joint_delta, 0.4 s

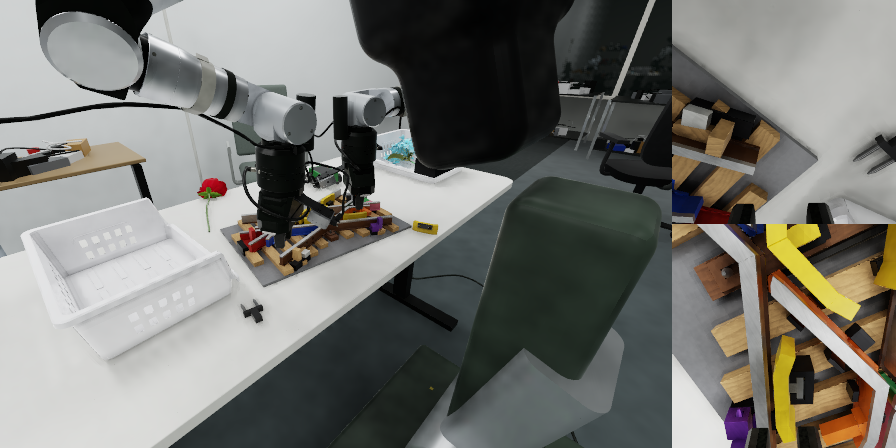R joints -46 -33 63 -104 -35 86 -73, 216 -85 86, 0 0 -100, 85 -53 0, 16. L joints -57 62 -89 -126 32 69 143, 180 197 114, 8 2 -100, -53 85 -3, 28. Camera -295 509 447, 62 -62 -48, -70 -71 0

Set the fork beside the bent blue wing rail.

R500500500500500500500499 L495529439495436458530501
